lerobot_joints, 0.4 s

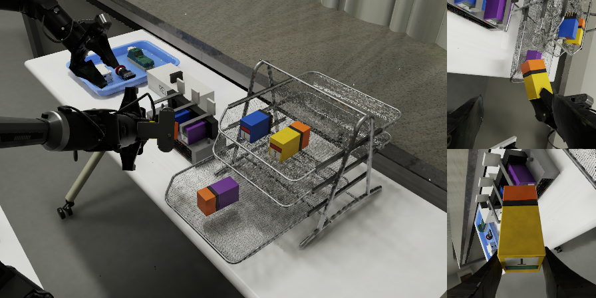R joints 19 76 -44 69 21 6, 328 -104 188, 60 56 -58, -38 -43 -82, 36. L joints -14 91 -70 -54 52 -12, 339 59 246, 30 -73 -62, 23 -57 79, 69. Camera 4 -789 704, 49 63 -61, 79 -61 1
{"right_j1.pos": 19.4, "right_j2.pos": 76.2, "right_j3.pos": -43.9, "right_j4.pos": 68.8, "right_j5.pos": 20.9, "right_j6.pos": 5.7, "right_grip.pos": 36, "left_j1.pos": -14.4, "left_j2.pos": 90.6, "left_j3.pos": -70.1, "left_j4.pos": -54.5, "left_j5.pos": 52.5, "left_j6.pos": -11.7, "left_grip.pos": 69}

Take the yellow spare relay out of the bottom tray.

{"right_j1.pos": 16.9, "right_j2.pos": 80.5, "right_j3.pos": -49.7, "right_j4.pos": 77.9, "right_j5.pos": 37.4, "right_j6.pos": 14.8, "right_grip.pos": 21, "left_j1.pos": -14.4, "left_j2.pos": 90.6, "left_j3.pos": -70.1, "left_j4.pos": -54.5, "left_j5.pos": 52.5, "left_j6.pos": -11.7, "left_grip.pos": 70}
